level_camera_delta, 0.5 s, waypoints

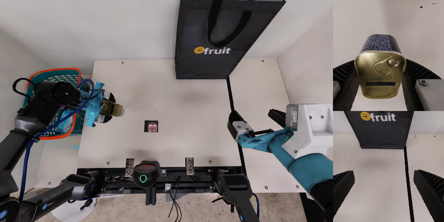R 237 347 97, -3 65 76, 100 0 5, 93. L -246 544 180, 15 98 16, 17 -18 97, 54. Camera 812, 0 95 30, 100 0 0

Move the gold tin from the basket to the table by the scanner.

R500500500 L572534501484494492459
